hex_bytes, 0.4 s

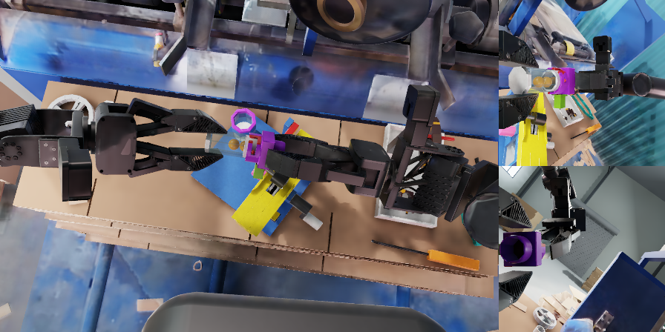R 32 586 172, -99 -7 15, 4 79 61, 53. L -49 581 185, 93 37 9, -17 61 -77, 32. Camera 773, 0 97 25, 100 0 0

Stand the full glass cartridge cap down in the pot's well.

78583F54274477E77F7AE8117888097477668E3CFE
